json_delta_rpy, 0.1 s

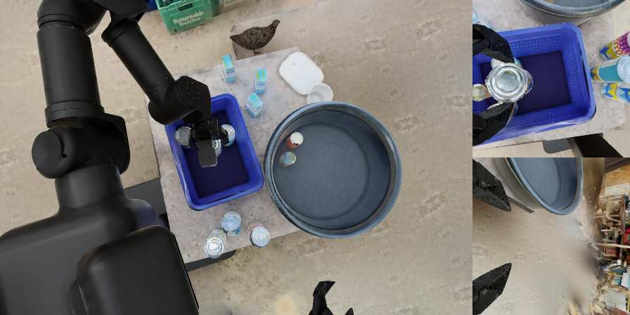R 482 -348 205, 78 19 -59, 25 -97 1, 95. L 204 254 195, -3 -17 -99, -99 17 1, 72. Camera 239 81 1113, 4 11 -99, 95 -30 1

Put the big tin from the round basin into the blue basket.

{"left": {"position": {"x": -0.6, "y": 0.3, "z": -1.5}, "rotation": {"roll": 0.1, "pitch": 0.1, "yaw": -0.1}, "grip": 0.32}}
